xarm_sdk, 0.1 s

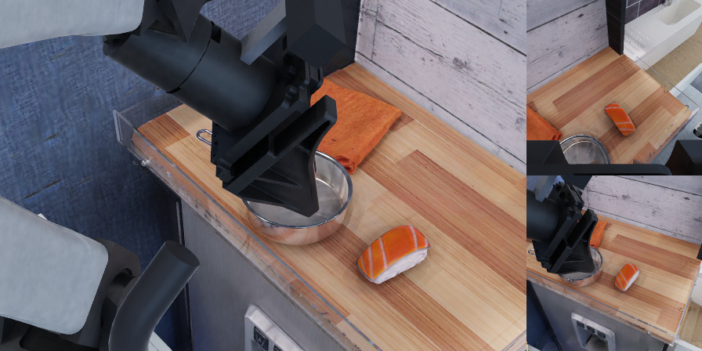R 218 14 88, 59 -47 -65, -63 -77 -1, 38. Camera -107 -329 571, 45 54 -71, 77 -64 0
arm.set_servo_cartesian([217.8, 14.0, 87.6, -178.9, -49.3, -40.2])
arm.set_gripper_position(432)

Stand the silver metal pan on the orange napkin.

arm.set_servo_cartesian([212.6, 10.2, 78.2, -181.2, -49.2, -38.9])
arm.set_gripper_position(428)
